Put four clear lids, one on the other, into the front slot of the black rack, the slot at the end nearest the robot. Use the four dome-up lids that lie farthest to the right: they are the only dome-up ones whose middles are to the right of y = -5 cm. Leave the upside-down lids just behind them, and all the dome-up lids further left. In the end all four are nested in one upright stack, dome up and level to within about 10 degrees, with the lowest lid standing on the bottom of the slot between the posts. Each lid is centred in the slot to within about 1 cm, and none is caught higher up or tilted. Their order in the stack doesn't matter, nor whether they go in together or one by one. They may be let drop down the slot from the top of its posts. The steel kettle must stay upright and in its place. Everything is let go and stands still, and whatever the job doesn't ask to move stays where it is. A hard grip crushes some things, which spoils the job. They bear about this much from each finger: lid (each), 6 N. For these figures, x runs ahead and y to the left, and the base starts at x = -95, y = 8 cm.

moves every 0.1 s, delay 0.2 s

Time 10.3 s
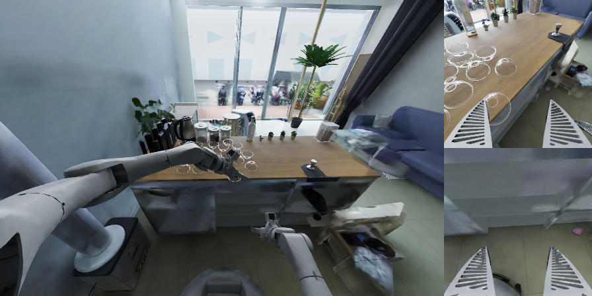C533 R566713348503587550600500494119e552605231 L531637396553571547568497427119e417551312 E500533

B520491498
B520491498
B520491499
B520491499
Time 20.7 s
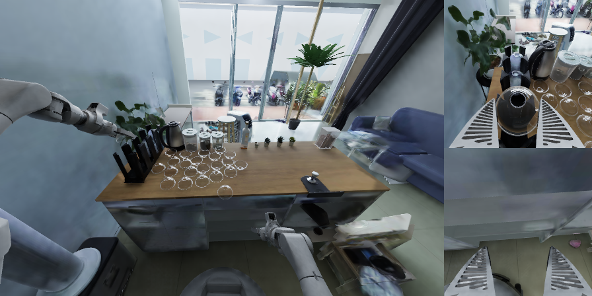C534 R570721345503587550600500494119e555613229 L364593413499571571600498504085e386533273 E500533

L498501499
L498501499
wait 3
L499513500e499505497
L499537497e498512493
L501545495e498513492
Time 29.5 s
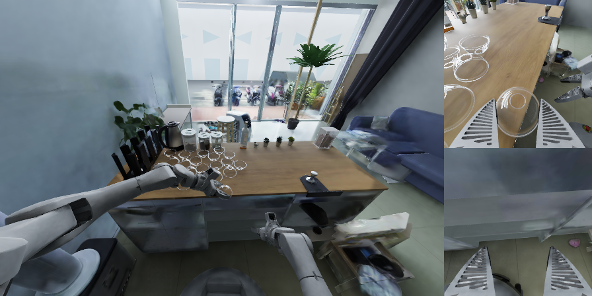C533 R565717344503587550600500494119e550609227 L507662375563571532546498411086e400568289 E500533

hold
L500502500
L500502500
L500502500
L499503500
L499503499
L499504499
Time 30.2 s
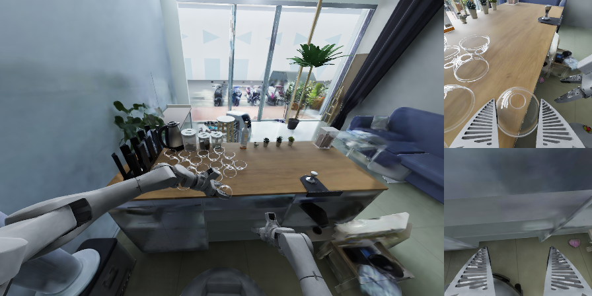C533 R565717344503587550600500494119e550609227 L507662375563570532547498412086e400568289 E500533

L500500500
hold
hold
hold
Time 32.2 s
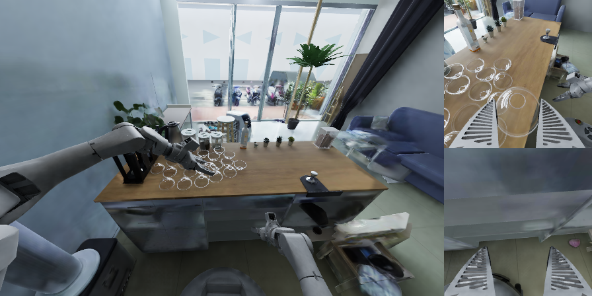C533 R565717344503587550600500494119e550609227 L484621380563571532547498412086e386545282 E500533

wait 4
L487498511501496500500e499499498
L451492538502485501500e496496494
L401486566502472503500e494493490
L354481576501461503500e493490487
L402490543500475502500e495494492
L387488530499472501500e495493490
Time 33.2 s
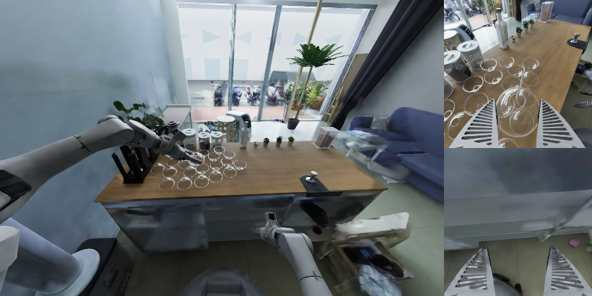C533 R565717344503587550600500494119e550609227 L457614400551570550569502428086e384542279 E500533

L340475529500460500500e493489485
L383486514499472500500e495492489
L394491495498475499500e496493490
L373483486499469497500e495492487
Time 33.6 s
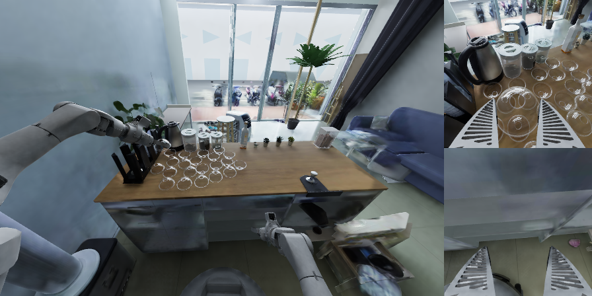C533 R565717344503587550600500494119e550609227 L405605416523570568594503465086e381538274 E500533

L377486476498470497500e495491487
L427498477497481497500e498495493
L471501489498492499500e499498497
L493503496
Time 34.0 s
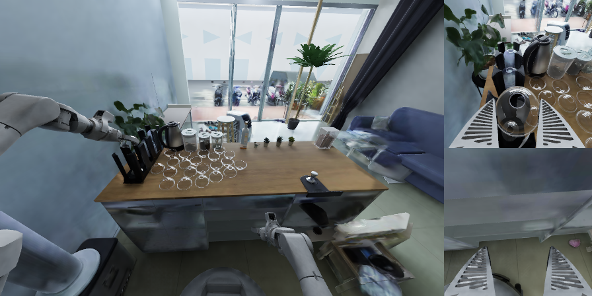C533 R565717344503587550600500494119e550609227 L361598411499570571600499502086e380536270 E500533

L499502499
L499502499
L499502499
L499502499
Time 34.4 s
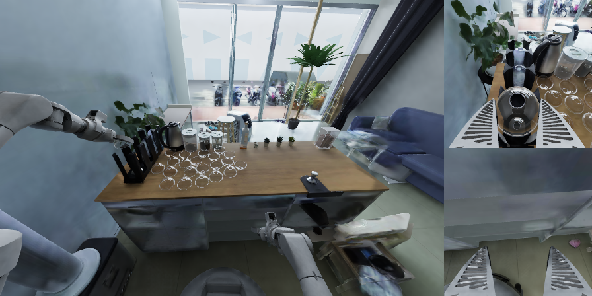C533 R565717344503587550600500494119e550609227 L357598410497571571600498506086e380535269 E500533

L499502499
L499502499
hold
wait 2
L501515501500501500500e500505500
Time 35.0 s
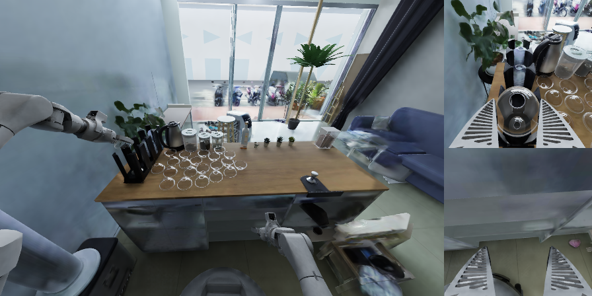C533 R565717344503587550600500494119e550609227 L357598409497571570600498506086e380536269 E500533

L502544503500502500500e501514500
L503552502500503500500e501517500
L502532499e501510500
L501510499
hold
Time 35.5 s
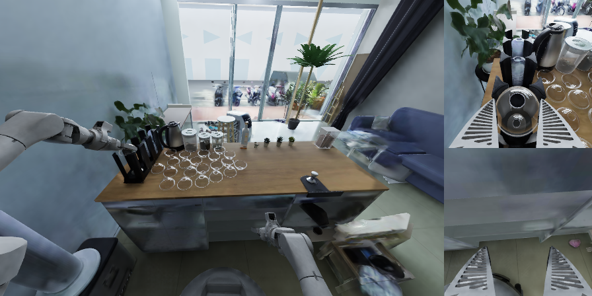C533 R565717344503587550600500494119e550609227 L357612410499571570600498504086e380539270 E500533

L500499502
L500497502
L501498502
L501499502
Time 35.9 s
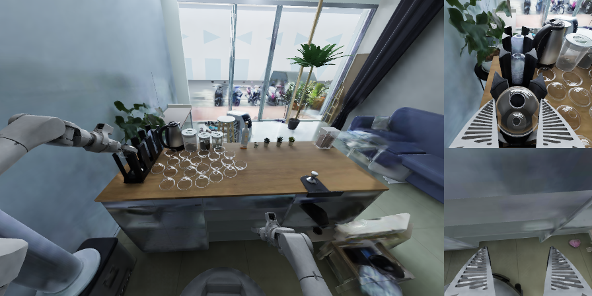C533 R565717344503587550600500494119e550609227 L357613409499571570600498503086e380540269 E500533

hold
hold
hold
hold
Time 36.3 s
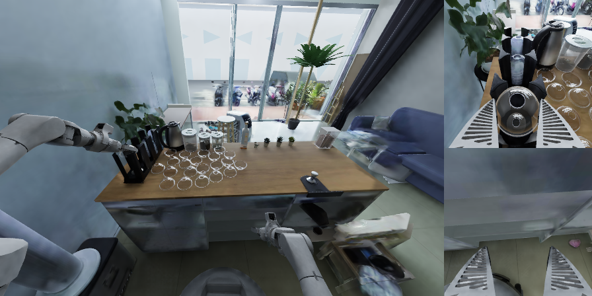C533 R565717344503587550600500494119e550609227 L358613410499571571600498503086e380540270 E500533

L500500500500500500534
L500500500500500500534
L500500500500500500518
hold
hold
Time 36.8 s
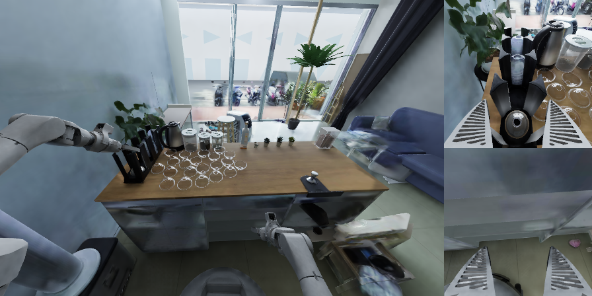C533 R565717344503587550600500494119e550609227 L358613410499571571600498503118e380540270 E500533

hold
hold
L500482500
L500465500
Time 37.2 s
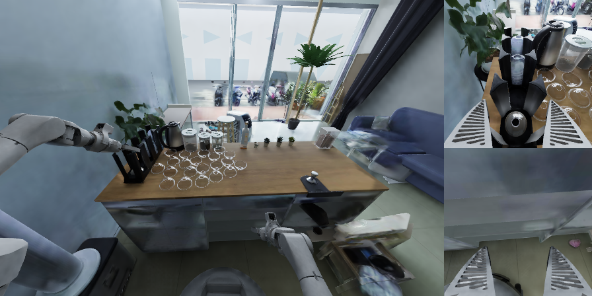C533 R565717344503587550600500494119e550609227 L358613410499571571600498503119e380539270 E500533

L504453500500500500478
L509449500500500500478
L506467501501500500491
L502487501
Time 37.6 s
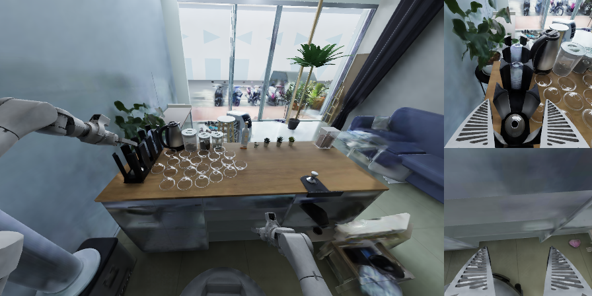C533 R565717344503587550600500494119e550609227 L359600410499571570600498503100e380536270 E500533

hold
hold
hold
hold
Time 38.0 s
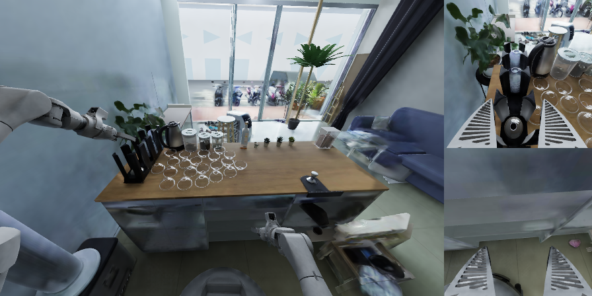C533 R565717344503587550600500494119e550609227 L360594410499571571600498503095e380534270 E500533

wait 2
L504502503e501501503
L515506511500502502500e502503506
L534513523502505504500e504506511
L553515534504508505500e505509515
L571520539505509506500e508511520
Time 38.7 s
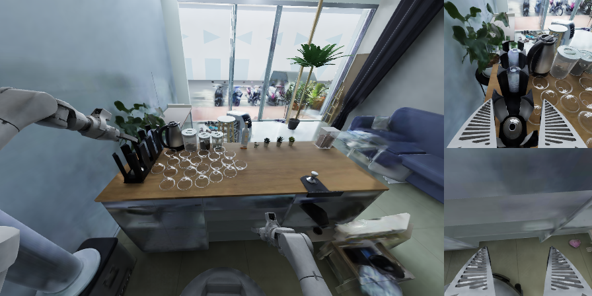C533 R565717344503587550600500494119e550609227 L364597412499571571600500502095e380535272 E500533

L590522540506510505500e510512524
L606523535507511503500e512513526
L617523527507511500500e515514526
L625525513506509498500e517514527
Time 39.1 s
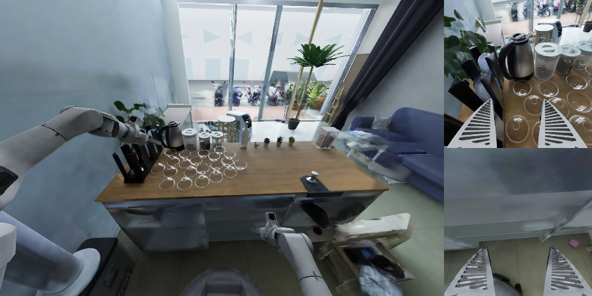C533 R565717344503587550600500494119e550609227 L394608426502567575599509490095e384540280 E500533

L626527498505507496500e519513527
L621527483503506495500e520513525
L608527470500504494500e520511524
L595530459497502494500e520510522
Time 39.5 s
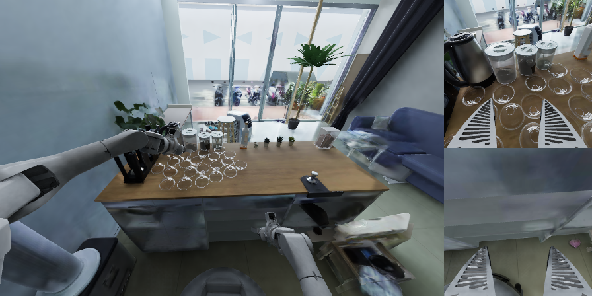C533 R565717344503587550600500494119e550609227 L443623426512563577598507479095e391545290 E500533

L577529454495501496500e519508519
L561527452495500497500e517507516
L544522456495499498500e514505512
L530515466496499499500e511503509
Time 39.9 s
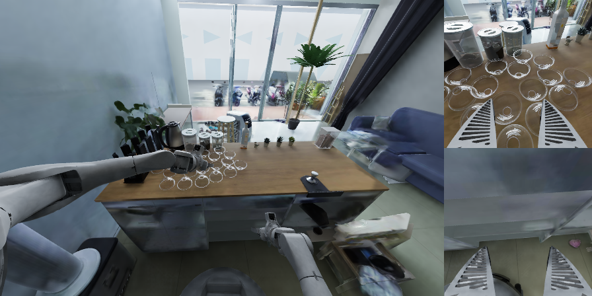C533 R565717344503587550600500494119e550609227 L476639407516567572597500478095e398550298 E500533

L517508481498500499500e507501506
L508501494e503500503
L502498500
hold
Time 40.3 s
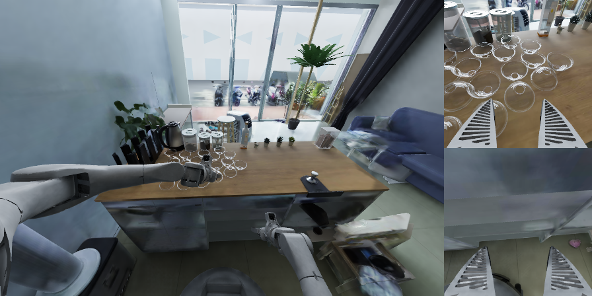C533 R565717344503587550600500494119e550609227 L486646394516571569598498479095e402551301 E500533

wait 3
L502504506e505501504
L505516517e513506509
L510528529500502500500e522512514
L512536532500503500500e528515515
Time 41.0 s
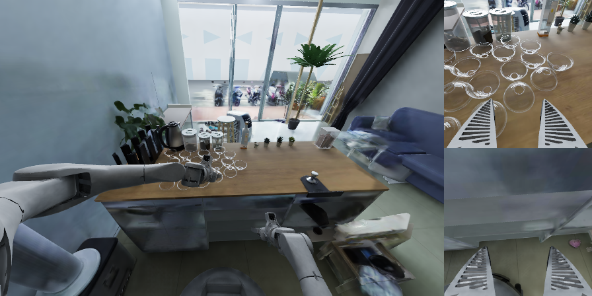C533 R565717344503587550600500494119e550609227 L487648396517571569598498479095e404552302 E500533

L510537525499503501500e527515513
L508525515e519510508
L505512505e509505503
L503504500
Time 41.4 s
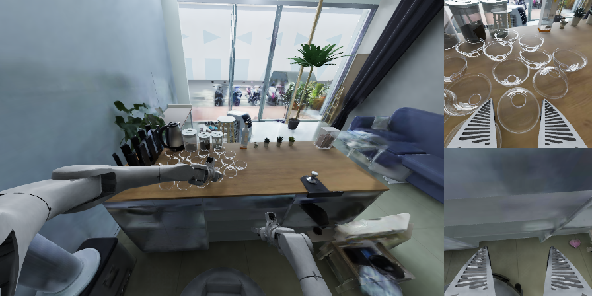C533 R565717344503587550600500494119e550609227 L490660407518571568597498476095e413556307 E500533

L501502499
hold
hold
L501501500500501500490
L501501500500501500490
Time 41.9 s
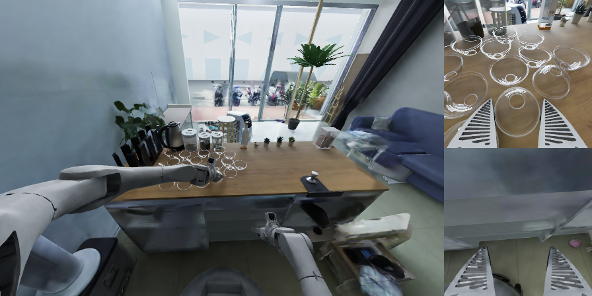C533 R565717344503587550600500494119e550609227 L491661408518571568597498476095e415557307 E500533

L500500500500501500495
hold
hold
hold
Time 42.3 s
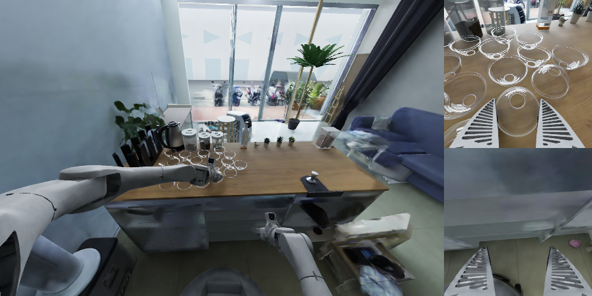C533 R565717344503587550600500494119e550609227 L491662408519571568597498475085e415557307 E500533

L500500500
L500501500
hold
L500502500
L500502500
L500502500
L501503500
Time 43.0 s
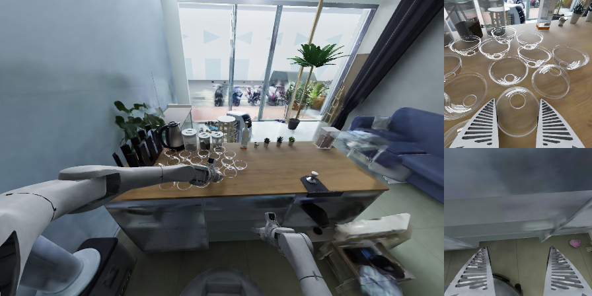C533 R565717344503587550600500494119e550609227 L491662408519571568597498475085e414557307 E500533

L501503499
L500500500
hold
hold
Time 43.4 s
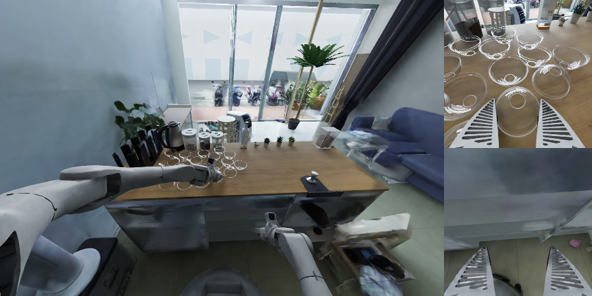C533 R565717344503587550600500494119e550609227 L491662408519571568597498474085e414557307 E500533

hold
L501489492
L501478484
L500465481
L499458480
L484455489
L469454498
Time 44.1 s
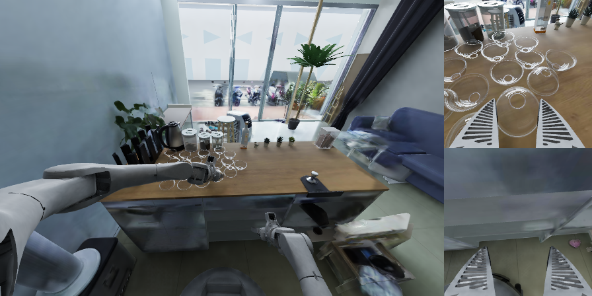C533 R565717344503587550600500494119e550609227 L492652401520571568597498474085e408553305 E500533

L459454503
L459453503
L459454502
L459454503
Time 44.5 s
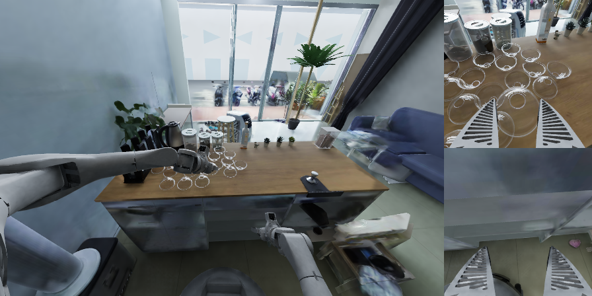C533 R565717344503587550600500494119e550609227 L481634399520571567597497474085e398542299 E500533

L475472503
L490489502
hold
hold
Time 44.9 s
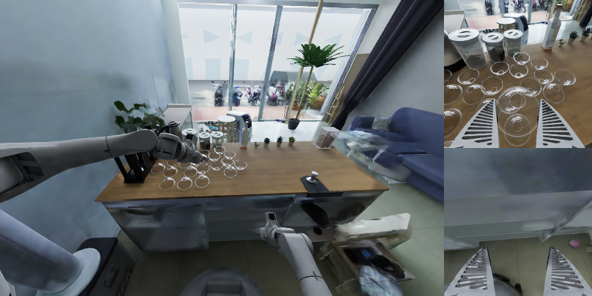C533 R565717344503587550600500494119e550609227 L469621400519571568597498474085e390533291 E500533

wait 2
L496497505e499500499
L485492516503499500500e497501496
L469488529505499500500e495502492
L450483538505498501500e493503489
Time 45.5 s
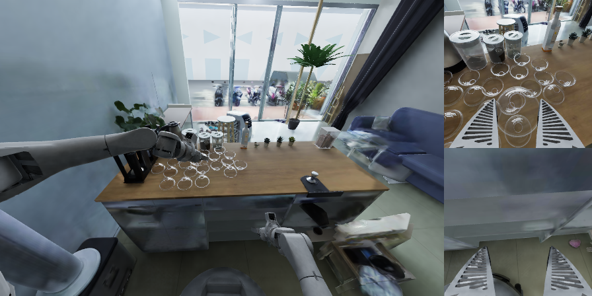C533 R565717344503587550600500494119e550609227 L468619402520570569597498474085e389533291 E500533

L429482541504496502500e492503486
L411486536503494503500e491503483
L394489527501493503500e490502480
L383493514498491503500e490501479
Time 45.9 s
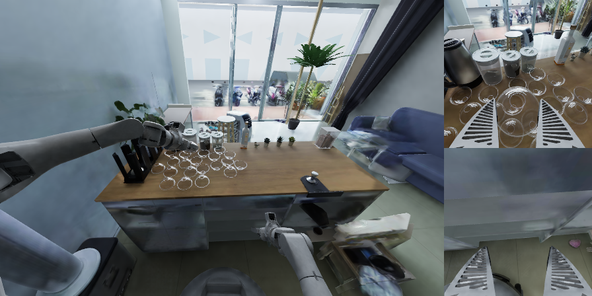C533 R565717344503587550600500494119e550609227 L447608419517564575597501477085e386533286 E500533

L375497498496489502500e490500478
L378500483495489500500e491500478
L386505471493488499500e492499479
L402508464492488498500e494498483
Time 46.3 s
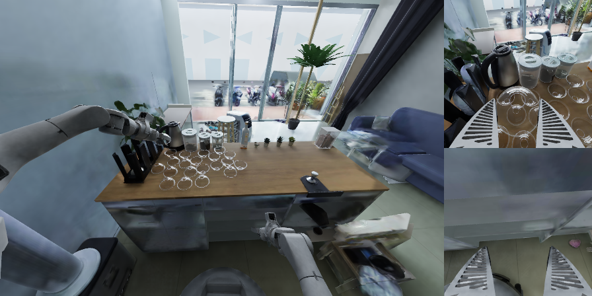C533 R565717344503587550600500494119e550609227 L401599425507563577599503489085e382533278 E500533

L421506464494490496500e496498485
L442506469495492496500e497498488
L465507478496495498500e498499493
L486503491e499500497
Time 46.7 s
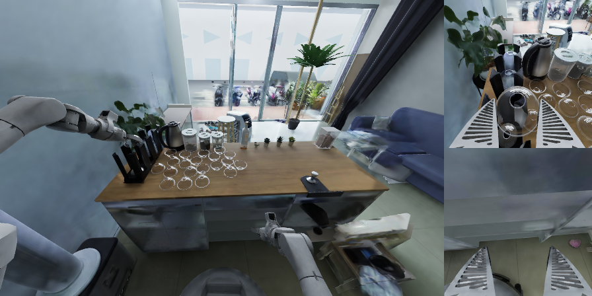C533 R565717344503587550600500494119e550609227 L364599414498569572600499503085e380532271 E500533

L496503497
L499503499
L499502499
hold
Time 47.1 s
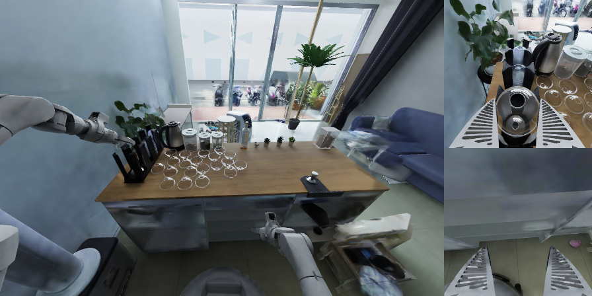C533 R565717344503587550600500494119e550609227 L358600410497571571600498506085e380532269 E500533

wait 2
L499514500e500504500
L498538500e500512500
L499546499e501514500
L501530498e500509500
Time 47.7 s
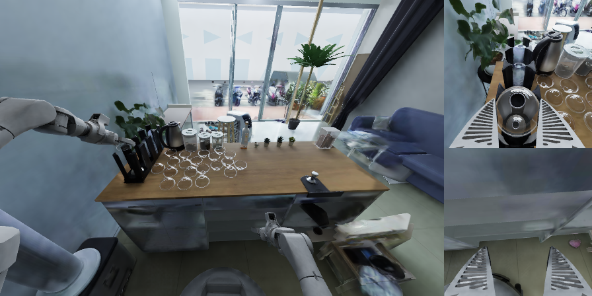C533 R565717344503587550600500494119e550609227 L357603410497571571600498506085e380533269 E500533

L501509500
hold
hold
hold
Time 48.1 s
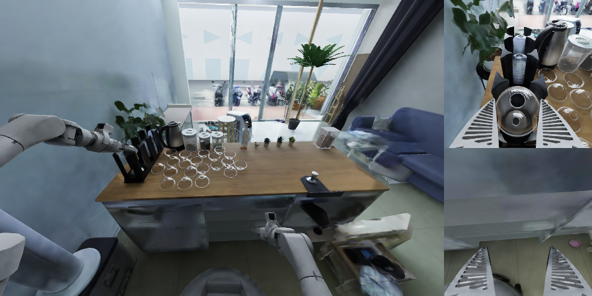C533 R565717344503587550600500494119e550609227 L357613410497571570600498506085e380536270 E500533

hold
L500499501501500500535
L500499500501500500535
L500501499500500500518
hold
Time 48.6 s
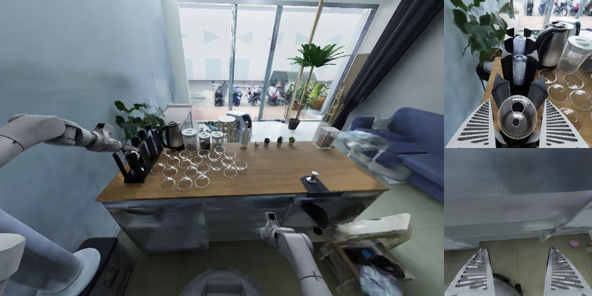C533 R565717344503587550600500494119e550609227 L357613410497571571600498506109e380536269 E500533

hold
hold
hold
L500483500
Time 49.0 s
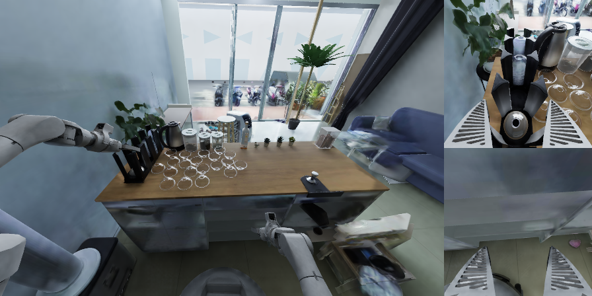C533 R565717344503587550600500494119e550609227 L357613410497570571600498506118e380536269 E500533

L500466500
L505451502501500500478
L510447502501500500478
L508466502500500500492
L504486502
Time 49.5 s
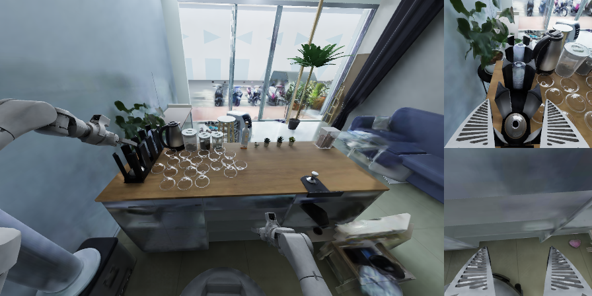C533 R565717344503587550600500494119e550609227 L358600409497571570600498507100e380533269 E500533

L501497501
hold
hold
hold
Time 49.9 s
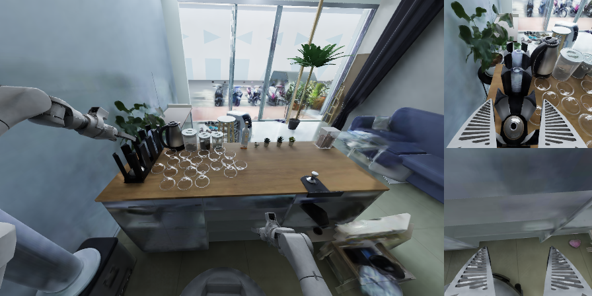C533 R565717344503587550600500494119e550609227 L360594410497571570600498506096e380530270 E500533

hold
L500480500
L500460500
L501467503
L502485503
L501498500
